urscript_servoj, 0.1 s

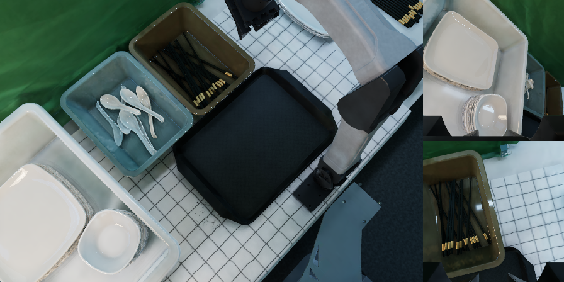R joints -8 107 115 -76 2 6, 379 -350 219, 37 -9 -93, -24 -97 -1, 39. L joints 31 56 67 -63 38 -14, 221 300 258, 74 -27 -61, 24 -74 62, 40. Camera 149 3 778, 18 -19 -97, -70 -71 1
servoj([-0.1314, 1.8698, 2.0064, -1.3237, 0.0337, 0.1022]) # right
rq_move(121) # right
servoj([0.5442, 0.9725, 1.1778, -1.1031, 0.6624, -0.2490]) # left
rq_move(116) # left

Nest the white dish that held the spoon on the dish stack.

halt
